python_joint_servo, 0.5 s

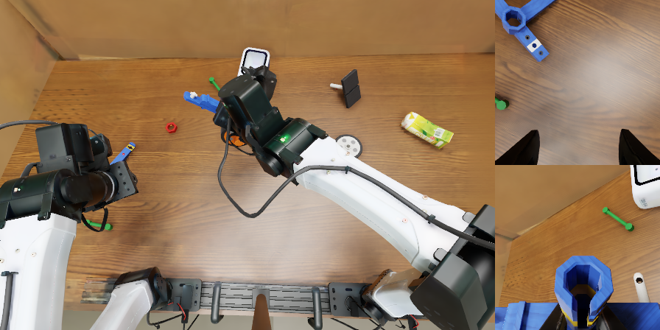R joints 45 97 78 -16 12 59, 387 78 260, 73 42 -54, -3 -77 -64, 20. L joints 13 60 57 -65 -4 -11, 222 311 203, 37 15 -92, 40 -92 1, 49. Camera 42 6 748, 38 5 -92, 2 -100 -5
right.servo_j([0.777, 1.695, 1.366, -0.287, 0.211, 1.027])
right.gripper.move(0.020)
left.servo_j([0.227, 1.039, 0.994, -1.126, -0.070, -0.190])
left.gripper.move(0.049)

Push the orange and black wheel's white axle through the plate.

right.servo_j([0.898, 1.701, 0.993, 0.021, 0.535, 0.926])
right.gripper.move(0.000)
left.servo_j([0.504, 1.085, 1.139, -1.304, 0.074, 0.208])
